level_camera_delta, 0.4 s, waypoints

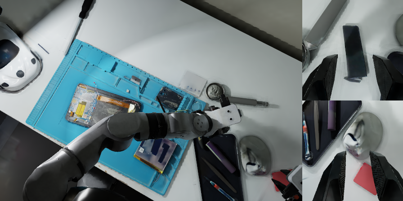R 316 752 -45, -40 81 43, 75 1 67, 27. L 213 837 109, 67 72 19, 28 0 -96, 42. Camera 861, 0 98 19, 100 0 0

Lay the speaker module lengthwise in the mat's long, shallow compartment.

R500500500500500500499 L498513502500489499501
